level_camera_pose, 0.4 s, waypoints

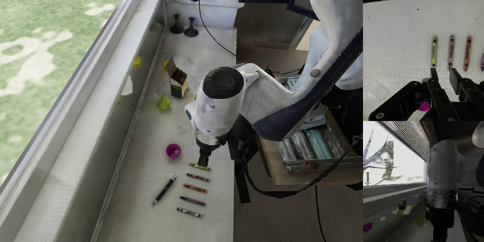R 75 585 230, 0 100 1, -27 1 -96, 25. Camera 721, 0 85 52, 100 0 0
R519646307500600501473501404025

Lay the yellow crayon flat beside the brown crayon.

done
